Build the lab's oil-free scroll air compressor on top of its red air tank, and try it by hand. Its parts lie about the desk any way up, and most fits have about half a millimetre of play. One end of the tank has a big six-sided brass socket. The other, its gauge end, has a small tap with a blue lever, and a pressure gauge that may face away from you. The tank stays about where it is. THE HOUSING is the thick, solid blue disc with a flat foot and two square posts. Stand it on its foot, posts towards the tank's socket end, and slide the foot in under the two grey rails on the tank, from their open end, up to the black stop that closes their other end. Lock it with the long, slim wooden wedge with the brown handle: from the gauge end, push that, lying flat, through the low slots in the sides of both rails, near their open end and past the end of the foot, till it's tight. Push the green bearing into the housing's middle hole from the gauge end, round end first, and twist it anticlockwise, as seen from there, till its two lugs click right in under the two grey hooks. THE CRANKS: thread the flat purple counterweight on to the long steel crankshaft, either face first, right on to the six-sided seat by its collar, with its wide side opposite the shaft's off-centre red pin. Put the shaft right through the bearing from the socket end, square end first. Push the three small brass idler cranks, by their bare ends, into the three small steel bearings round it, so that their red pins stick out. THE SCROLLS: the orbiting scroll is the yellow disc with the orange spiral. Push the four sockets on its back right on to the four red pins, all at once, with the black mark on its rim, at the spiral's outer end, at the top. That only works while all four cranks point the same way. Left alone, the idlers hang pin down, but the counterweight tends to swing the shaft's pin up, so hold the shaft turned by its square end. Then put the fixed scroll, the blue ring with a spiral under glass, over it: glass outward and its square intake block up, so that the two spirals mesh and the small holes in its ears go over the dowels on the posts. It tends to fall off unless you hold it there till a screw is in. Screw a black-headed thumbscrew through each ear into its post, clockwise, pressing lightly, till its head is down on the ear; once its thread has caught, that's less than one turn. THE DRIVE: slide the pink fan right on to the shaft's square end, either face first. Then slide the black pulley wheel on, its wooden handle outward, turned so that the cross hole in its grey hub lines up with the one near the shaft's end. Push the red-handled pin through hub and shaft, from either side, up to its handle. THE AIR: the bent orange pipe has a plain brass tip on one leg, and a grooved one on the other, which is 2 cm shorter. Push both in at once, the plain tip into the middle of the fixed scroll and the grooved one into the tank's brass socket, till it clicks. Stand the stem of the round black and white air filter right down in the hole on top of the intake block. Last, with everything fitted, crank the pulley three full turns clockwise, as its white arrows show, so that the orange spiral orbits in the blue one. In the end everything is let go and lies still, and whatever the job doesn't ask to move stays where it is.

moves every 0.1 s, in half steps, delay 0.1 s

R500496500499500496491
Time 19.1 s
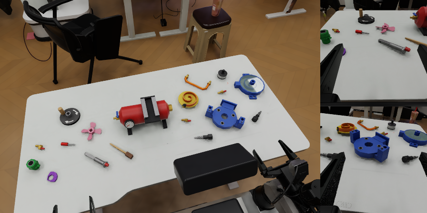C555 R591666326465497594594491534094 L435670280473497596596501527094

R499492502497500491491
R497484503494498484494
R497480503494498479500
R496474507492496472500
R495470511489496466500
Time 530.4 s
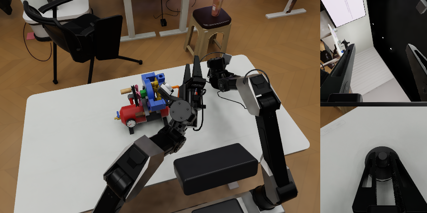C555 R577692440535547581592500461017 L524614374501459591524412460064

R501500498500500500484
R501500498500500500484
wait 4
R500500500500500500514
R500500500500500500514
R500500500500500500511
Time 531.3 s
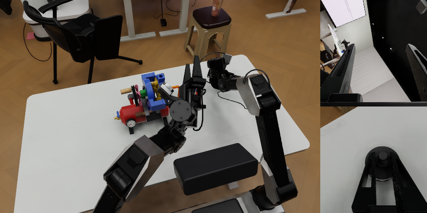C555 R577692439535547581592499461023 L524614374501459591524412460064

hold
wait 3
R495494494
R493490488
R490486478
R485482473
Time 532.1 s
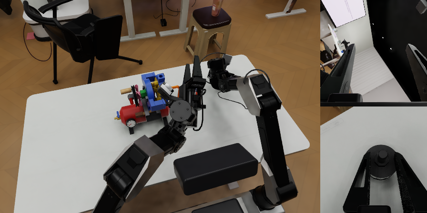C555 R577691438535548580592499460029 L524614374501459591524412460064

R483482474
R486486477
R491490483
R492494485
R491494487
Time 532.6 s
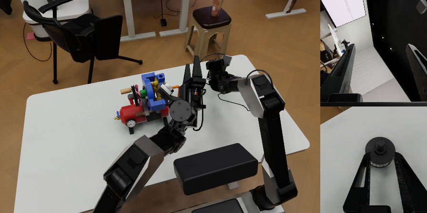C555 R575688433535548581592499460029 L524614374501459591524412460064

R491492487
R490490485
R491492487
R494496492
R497498497
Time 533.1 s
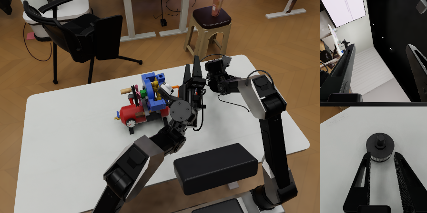C555 R574687431535547581592499461029 L524614374501459591524412460064

hold
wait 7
R506508514
R511516526
R514520531500498500500
R517522528
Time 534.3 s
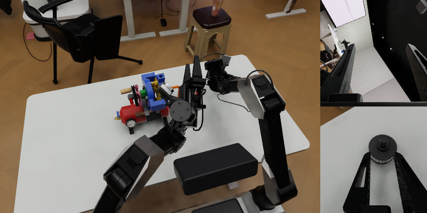C555 R574688433534548581592499462029 L524614374501459591524412460064

R513514520
R509508517
R508508515
R509510517
R509512517500498500500
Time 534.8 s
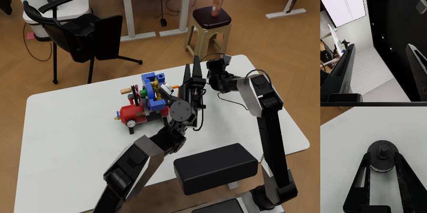C555 R576690437534548581592499462029 L524614374501459591524412460064

R509510517
R511508514
R508504509
R505504506
R503502505
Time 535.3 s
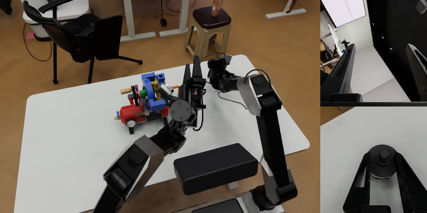C555 R577691439533548581593499462029 L524614374501459591524412460064

R503502505
R503502503
R503504503
R503504503
hold
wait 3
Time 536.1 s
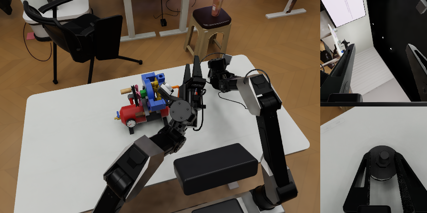C555 R577692439533548581593499462029 L524614374501459591524412460064

R500498500500500500471
R500498500500500500471
R500500500500500500484
R500500500500500500484
R500498500500500500484
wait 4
R500500500500500500514
R498500499500500500514
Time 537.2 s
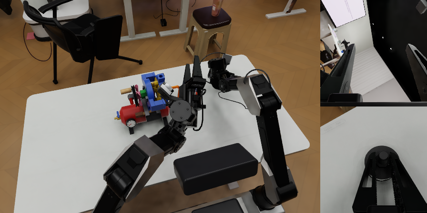C555 R577692439533548581593499462018 L524614374501459591524412460064

R500500500500500500511
hold
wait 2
R496498493
R494494486
R490488476
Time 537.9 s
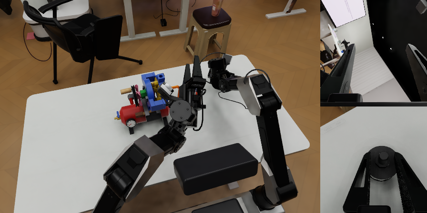C555 R578692439533548581593499462029 L524614374501459591524412460064

R488482471
R483482472
R486486477
R489490482
R492494485
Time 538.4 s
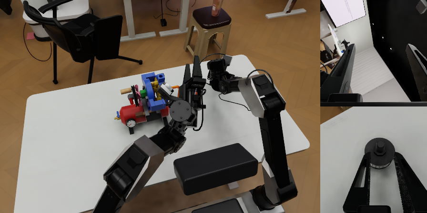C555 R576689434533548581593499462029 L524614374501459591524412460064

R492494485
R492494485
R492494485
R491494487
R495496490
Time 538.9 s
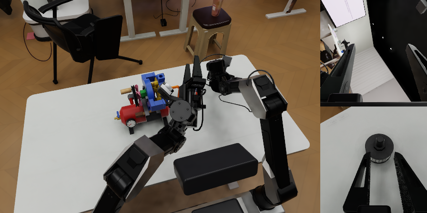C555 R574687431533548581593499462029 L524614374501459591524412460064

R495498494
R497500495
R497502497
R497502497
R497500497
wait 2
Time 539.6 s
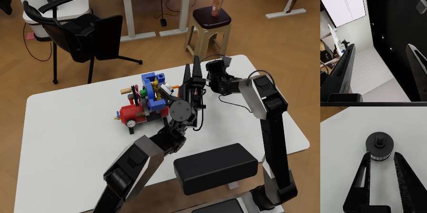C555 R574687430533548581593499463029 L524614374501459591524412460064

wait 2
R506506514
R511512526
R511514533
R514516529
R510510522
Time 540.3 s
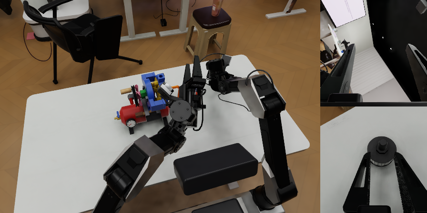C555 R575688435533547582593500462029 L524614374501459591524412460064

R509508517
R510510515
R510510515
R509510517
R509508517
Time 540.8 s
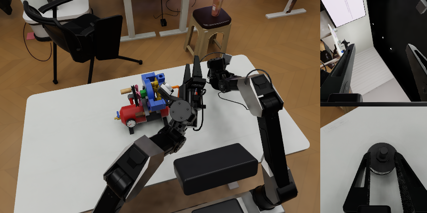C555 R576690438533547582593500462029 L524614374501459591524412460064

R509508513
R506506508
R503504505
R503502503
R503502503
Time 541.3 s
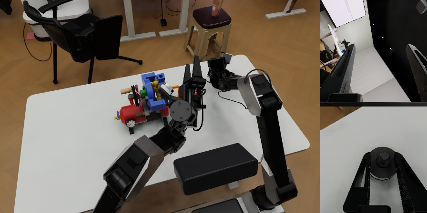C555 R577690439533547582593500462029 L524614374501459591524412460064

R503502503
R503502503
hold
hold
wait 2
R500500500499498502471
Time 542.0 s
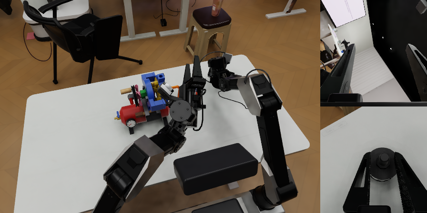C555 R577691439533547582593499462029 L524614374501459591524412460064

R500500500499498502471
R502500499500500500484
R501500498500500500489
R500500500500500500489
R498500499500500500489
R500500500
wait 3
R500488500
R500474500
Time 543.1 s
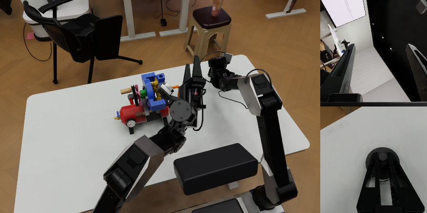C555 R577691439532548582593500463012 L524614374501459591524412460064

R494452498503500505490 L501500498
R485430500507500512490 L501500498502498501500
R470420497512498524490
R458420494513496533490 L501502498
R451428490512494537490
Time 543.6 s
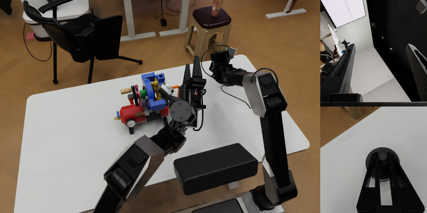C555 R575681438528550582592510463012 L524614374501459591525412460064

R450432487510494536490 L499498496502498501500
R453434484510496536490
R451436481509496538490 L501500496502496501500
R452436479508494538490 L501502496
R452436478506494537490 L504504495502498501500
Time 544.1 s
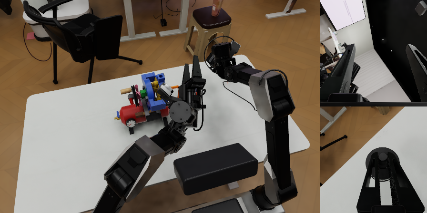C555 R562666434506550586584545468012 L523614374499458591526412460064

R455434474505494539490 L504502495502496501500
R454434472505494539490 L504502495
R455436468504494537490 L506506495501498502500
R456438466501494538490 L502502494
R456436464499492537490 L501502496502496501500
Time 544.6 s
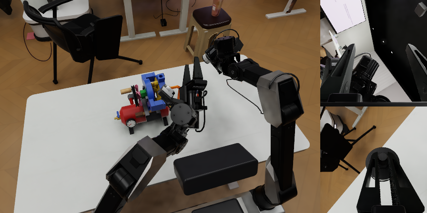C555 R552654427487548586565570471012 L523613373497456590528413459064

R459434463499492537490 L503502497
R460434459497492537490 L505502497502496501500
R459436456495492536490
R459436455495492536490 L501500498502496501500
R462436453495492538490
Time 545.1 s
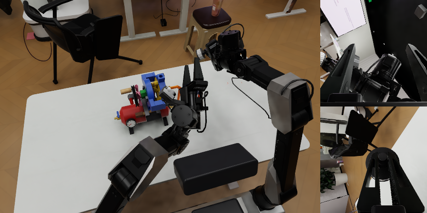C555 R543641418467545583542586470012 L523614372494456590531414459064

R465436448493492538490 L502500499502496501500
R466438446492490535490 L503500497
R477458466496492520490 L503500497502498501500
R481458465494494519490
R476454453490492528490 L502500501502496501500
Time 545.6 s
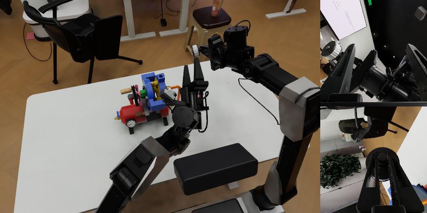C555 R537632409453542578523591465012 L523614372492455589532414459064

R480458463494492521490
R483452459496492522490 L502500501
R479452450488492528490 L499498504
R483464459492492519490 L497496503
R485458458494492519490 L499496504
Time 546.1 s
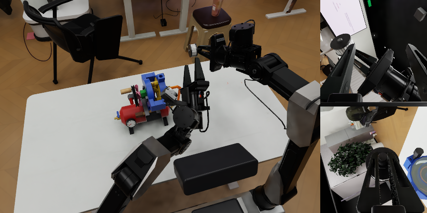C555 R532624399440538570507590457012 L523614372491454588532415459064

R485460458489492522490 L498498506
R484462456490492520490 L498498506
R489464461493492517490 L498500506
R491470468494492513490 L498500506
R493474473495494511490 L498500508
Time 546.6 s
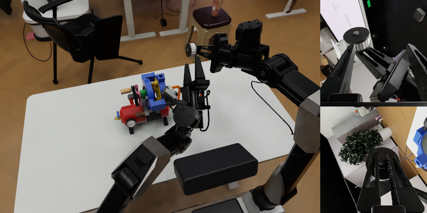C555 R529617390430535563496586448012 L523613373491454588532415459064

R492476477497496510490 L498500508
R495480482500498508490 L496502505
R494484484498496506490 L496502505
R494486484498496506490 L498500506
R494484484496496507490 L496500507
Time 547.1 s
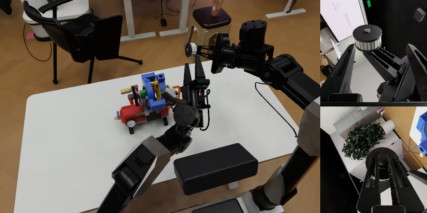C555 R528614386427533560493584446012 L523612373491454588532415459064

R495482482498496508490 L498500506
R498484487 L498500506
R497488491
R497492495
R497494495
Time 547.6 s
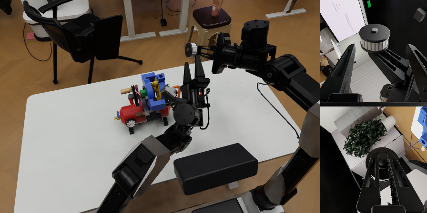C555 R528613384426532559491582444012 L523612374491454588532415459064

R497494495
R497492495
R499492498
R500496500
hold
hold
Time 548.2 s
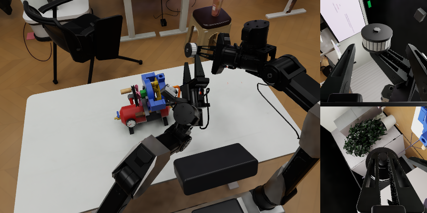C555 R528612384425531559491583444012 L523612374491454588533415459064

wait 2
L502496515502498499500
L502492528503494497500
L501496532503494497500
L499494525
L497490518
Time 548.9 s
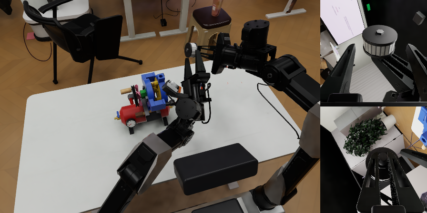C555 R528612384425531558491583444012 L524612379488453587532415458064

L495488515
L496488513
L497494512
L497494512
L498492512
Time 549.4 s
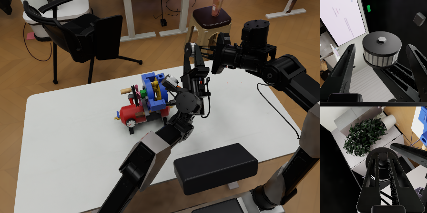C555 R528612384425531558491583444012 L523610382488453587532415458064

L499492510
L499496504
hold
hold
hold
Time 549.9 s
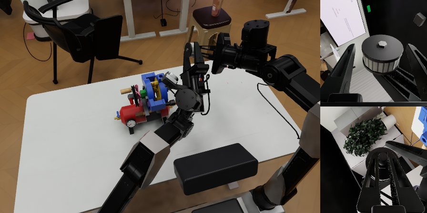C555 R528612384425531558491583444012 L523609384487453587532415458064

L500498500502500499460
L500498500502500499460
L500502500500498500460
L500502500500500500460
L502502501500500500460
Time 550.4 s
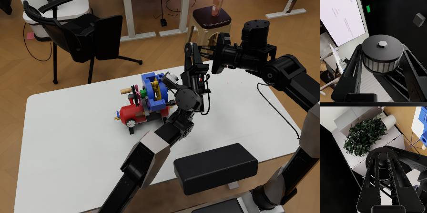C555 R528612384425531559491583444012 L523609384487452587532415458044

L500500500500500500460
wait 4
R500500500498500499519
R501500498498500499519
R500500500500500500515
R500508500
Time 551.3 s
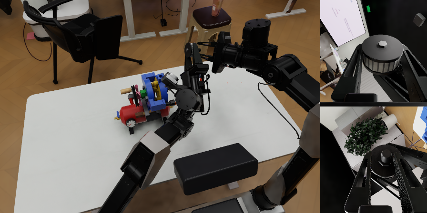C555 R528611384425530559490583445028 L523609384487452587532415458044

R500506500
hold
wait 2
R505498497 L498500499497498503490
R511496493 L498500501496496507490
R514494488 L494500505492492512490
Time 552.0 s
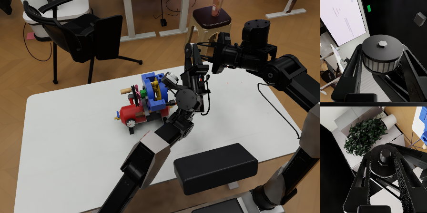C555 R528611383425531558491583444029 L523610385488453588534415460044

R517494486 L490500505489488517490
R524494484 L484500506485486523490
R528492481 L479498506484486526490
R532494482498502499500 L477500506481484528490
R532498482 L477504506481484528490
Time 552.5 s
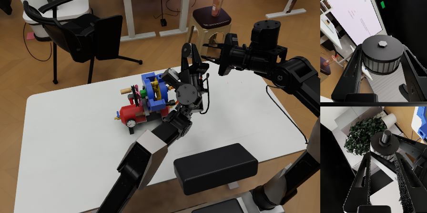C555 R533609379425531558490582444029 L520611386486462592555420476044

R536518492495506494500 L480506504481486530490
R540532497492510493500 L478506504481486530490
R541540504490512493500 L475506501481486530490
R541544504490514493500 L473506498481486530490
R538546505490514491500 L474506496481486530490
